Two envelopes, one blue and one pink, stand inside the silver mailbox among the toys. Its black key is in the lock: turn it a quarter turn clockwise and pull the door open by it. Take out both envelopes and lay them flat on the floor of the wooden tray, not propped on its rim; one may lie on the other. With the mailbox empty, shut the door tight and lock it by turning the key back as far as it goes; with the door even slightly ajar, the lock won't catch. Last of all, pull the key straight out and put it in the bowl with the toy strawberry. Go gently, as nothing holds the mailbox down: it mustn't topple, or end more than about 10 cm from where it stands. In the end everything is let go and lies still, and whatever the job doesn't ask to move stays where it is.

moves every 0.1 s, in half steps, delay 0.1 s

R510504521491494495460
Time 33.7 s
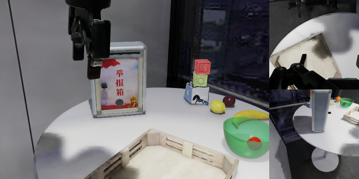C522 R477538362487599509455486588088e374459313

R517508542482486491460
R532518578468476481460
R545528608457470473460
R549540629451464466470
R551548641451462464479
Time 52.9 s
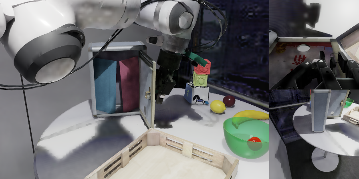C522 R520589445476597494522500402030e455516361

hold
R505478495502500498500
R511456496503502495500
R529418493510506490500
R545388492516510485500
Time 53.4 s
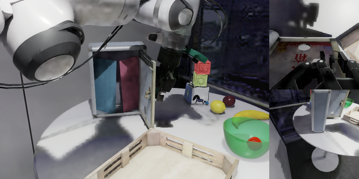C522 R520587445477597495522500402030e455515361

R551368491522514484500
R549358491525518481500
R535358494525522481500
R523360494525528481500
R490368500522540488500
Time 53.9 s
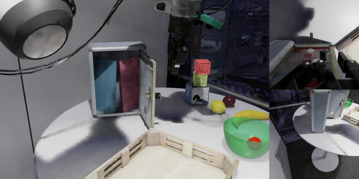C522 R533560445492599511513512402030e452502354

R464372502521550492500
R426408505516560501500
R399440505514566510500
R381486505509570519500
R376520501508570525500
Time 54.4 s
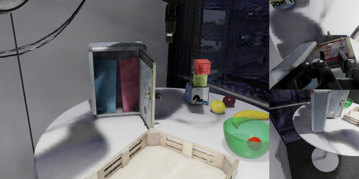C522 R528538449500596526485526405030e446487344

R380548499507570527500
R386562498509570529500
R394572498511570530500
R398574500513570530500
R407580500515570528500
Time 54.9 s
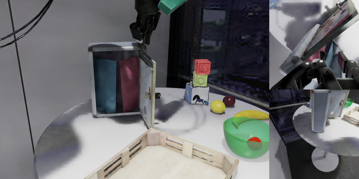C522 R506545453493593536438525426030e434474337

R413582503515570528500
R419586504517568526500
R426588507519568525500
R435590511520568523500
R440592515522566523500
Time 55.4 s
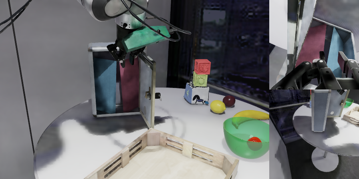C522 R494562455494586551409516463030e427470335

R449592521524566522500
R455592530526564522500
R464596547528562521500
R472600562532562521500
R484588574527548518500
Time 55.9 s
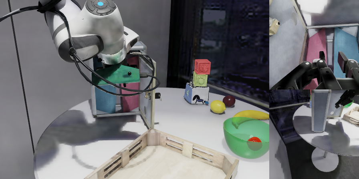C522 R488581456509578562400506507030e431472337

R492574581523534514500
R496542570516518511500
R500512559513510506500
R502490546511504504500
R501480538509502503500
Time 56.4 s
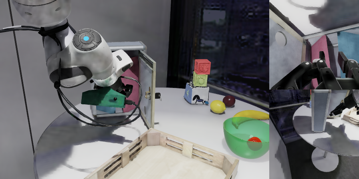C522 R486594462517573566403499526030e442483343

R496480533507500503500
R491482532507500503500
R489486528
R488492522
R492496514
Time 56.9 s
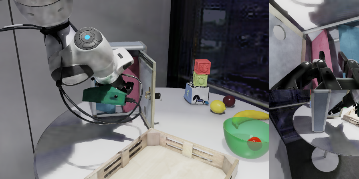C522 R487592466517571568404497527030e443484344

R499500504
hold
hold
R501500496
R501500496
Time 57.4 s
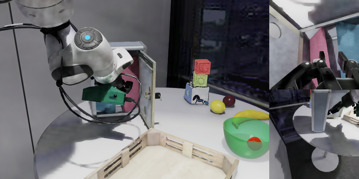C522 R486592467516571569404496527030e443485344

R501500496
R501500496
hold
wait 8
R500508514497496496500
R506514532497492494500
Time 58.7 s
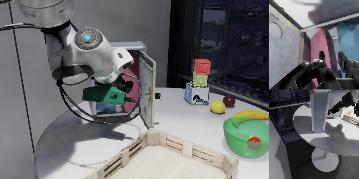C522 R487592467516571569404496527030e444485344

R510520547497494494500
R514522558499494496500
R517522560
R518522556
R521522551500502500500
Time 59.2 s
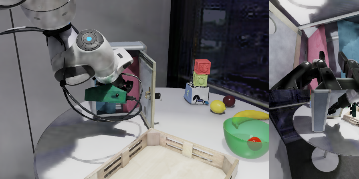C522 R487594473516571569403499524030e443487350

R520522547500508500500
R521518537500516502500
R521510529501524504500
R527504518501528504500
R535500512503528504500
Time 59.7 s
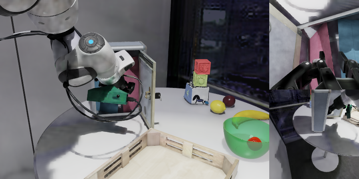C522 R489597478520571567404499530030e442490356

R534496506503522504500
R533494504502518502500
R527494503500512502500
R519496505500508500500
R509496507500506500500
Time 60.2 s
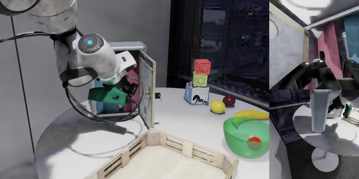C522 R494598478525571566408497538030e441491360

R503496508
R503496508
R505496505
R503496506
R503494504
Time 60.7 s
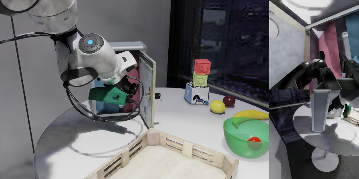C522 R494598479526571565408497540030e440491361

R502494500
R500496498
R499498496
R499502496
R497504496
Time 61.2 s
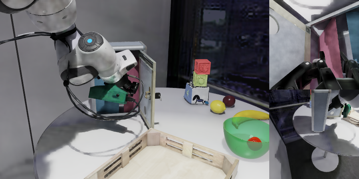C522 R495597479527571565409497541030e439490362

R495504497
R495504497
R495504497
R495504497
R496502499
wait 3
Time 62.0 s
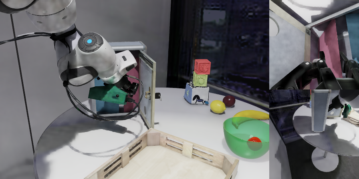C522 R495597479527571565409497541030e439490362

hold
R500498500500500502470
R500498500500500502470
R500498500500500502472
R500498500500500502482
R500498500500500500491
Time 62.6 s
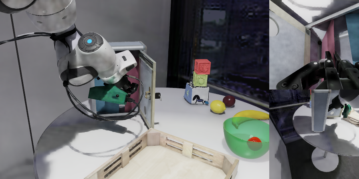C522 R494597479527571565409497541006e439490362

hold
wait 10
R500486500
R500472500
R501464492
R499458484
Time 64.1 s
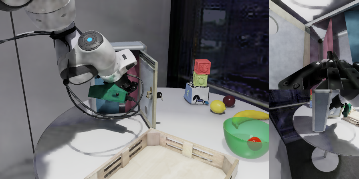C522 R494595479527571565409497540002e439489361

R497472458
R493488438
R487500405
R487504378
R483500359500502500497
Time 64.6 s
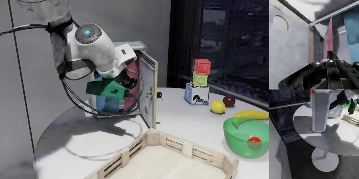C522 R494591471526571565409496541002e438484353

R479494347
R456486351504510510498
R437480359505518519498
R428474368510524535498
R431468372514528546497
